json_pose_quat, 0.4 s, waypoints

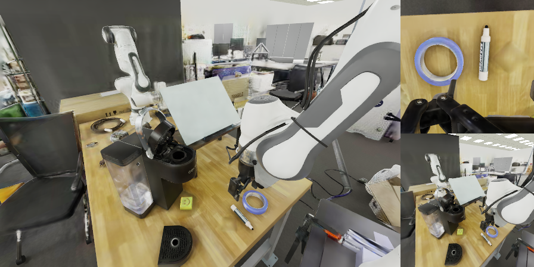R 391 17 142, 1 0 -100, 25 97 0, 87. Camera 243 395 617, 59 -63 -51, -74 -67 -3
{"arm": {"position": [0.391, 0.017, 0.142], "rotation": [0.002, 0.125, 0.992, 0.002], "gripper": 0.087}}

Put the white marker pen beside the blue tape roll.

{"arm": {"position": [0.391, 0.017, 0.146], "rotation": [0.000, 0.128, 0.992, 0.001]}}
